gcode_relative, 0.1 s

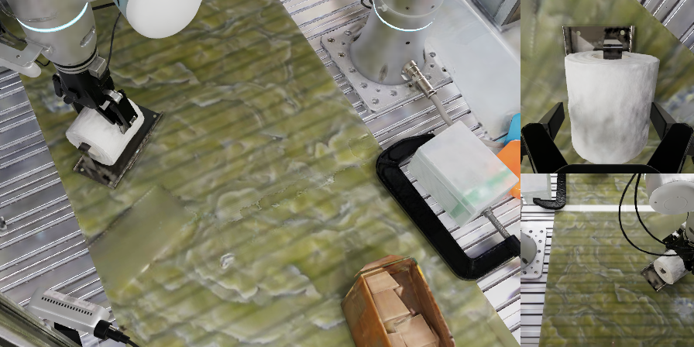R 611 -68 92, 0 0 -100, 59 -81 0, 93. Camera 629 540 990, -23 -38 -90, -88 47 3

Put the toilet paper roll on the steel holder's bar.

G91 G1 X0.2 Y-0.3 Z5.9
